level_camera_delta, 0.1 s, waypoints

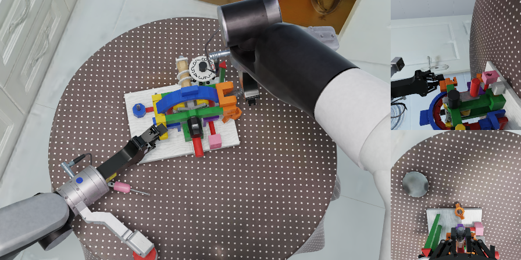R 96 927 395, 9 100 2, 19 0 -98, 14. L -67 953 315, 74 13 65, -16 99 -3, 16. Camera 1075, 0 95 32, 100 0 0

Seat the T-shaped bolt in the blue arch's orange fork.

R497496499500500497496 L500500500500501500484
